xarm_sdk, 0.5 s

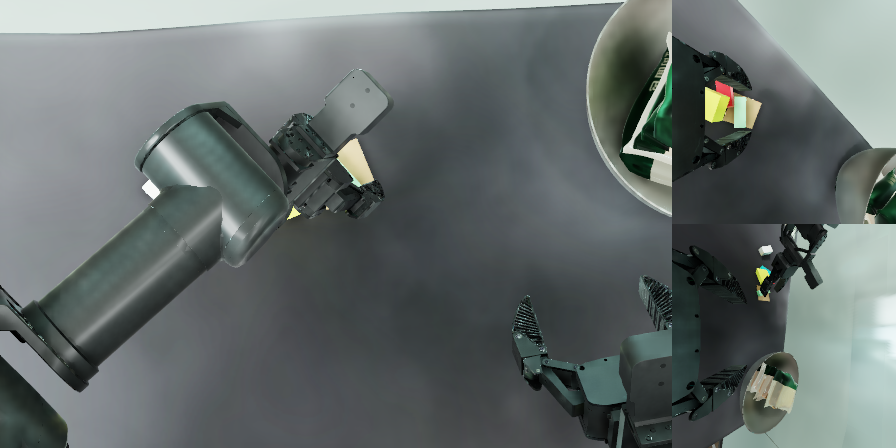R 268 -235 210, 81 9 -58, 13 -99 2, 105. L 441 -19 49, 28 -33 -90, -78 -63 -1, 77. Camera 153 6 1215, 18 -1 -98, -5 -100 0
right.set_servo_cartesian([268.4, -234.9, 210.0, 177.7, -54.5, 9.1])
right.set_gripper_position(850)
left.set_servo_cartesian([441.1, -19.3, 49.3, -179.3, -25.9, -51.2])
left.set_gripper_position(626)

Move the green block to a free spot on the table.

left.set_servo_cartesian([438.1, -20.3, 29.6, -179.8, -25.7, -51.2])
left.set_gripper_position(631)
